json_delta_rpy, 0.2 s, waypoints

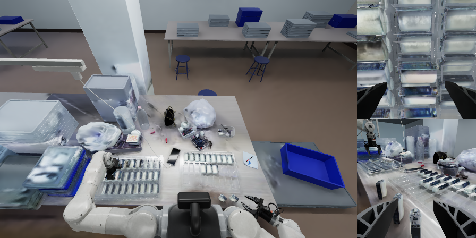R 147 -389 125, 60 78 -16, 79 -61 -3, 50. L 327 537 122, 0 0 -100, -100 -1 0, 80. Camera -46 59 1202, 64 0 -76, 1 -100 0

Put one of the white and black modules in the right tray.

{"right": {"position": {"x": -0.2, "y": 0.0, "z": -0.1}}, "left": {"position": {"x": 0.3, "y": -0.3, "z": 0.2}}}
